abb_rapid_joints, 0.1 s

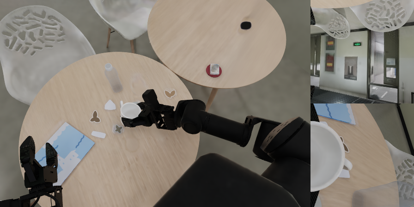R joints 2 -27 24 -106 -49 27 -13, 477 -89 124, 74 40 -53, 24 -91 -35, 88. L joints 13 40 -7 -116 125 2 2, 523 200 338, 91 -41 -3, 3 0 100, 95. Camera 161 1 950, 29 -25 -92, -65 -76 0
T_ROB_R: MoveAbsJ [1.9,-27.1,24.4,-106.0,-49.5,26.6,-13.2], vmax, fine, tool0;
T_ROB_R: g_MoveTo 87.6;
T_ROB_L: MoveAbsJ [12.5,39.6,-7.0,-116.5,125.1,2.1,1.7], vmax, fine, tool0;
T_ROB_L: g_MoveTo 94.6;

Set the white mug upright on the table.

T_ROB_R: MoveAbsJ [3.6,-28.0,32.1,-108.4,-36.6,26.0,-21.3], vmax, fine, tool0;
T_ROB_R: g_MoveTo 69.6;
T_ROB_L: MoveAbsJ [12.6,39.4,-7.0,-116.4,125.5,1.9,2.1], vmax, fine, tool0;
